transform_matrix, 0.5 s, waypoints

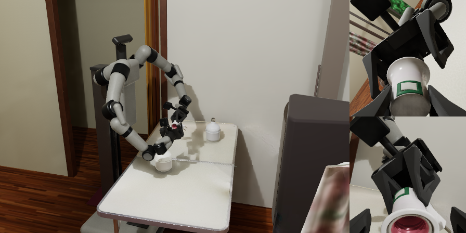R 355 -108 262, -8 96 26, 95 -1 30, 73. L 352 -77 264, 9 -97 -24, -60 14 -79, 32. Camera 922 -1650 914, -32 88 -34, 94 35 0
right matrix: -0.290 0.954 -0.075 0.355 -0.270 -0.006 0.963 -0.108 0.918 0.300 0.259 0.262; gripper: 0.073
left matrix: -0.794 -0.602 0.089 0.352 -0.215 0.141 -0.966 -0.077 0.569 -0.786 -0.241 0.264; gripper: 0.032

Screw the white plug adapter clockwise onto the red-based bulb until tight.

right matrix: -0.266 0.964 -0.026 0.351 -0.230 -0.037 0.972 -0.136 0.936 0.265 0.232 0.248; gripper: 0.090
left matrix: -0.800 -0.595 0.080 0.349 -0.277 0.248 -0.928 -0.067 0.533 -0.765 -0.363 0.267; gripper: 0.021
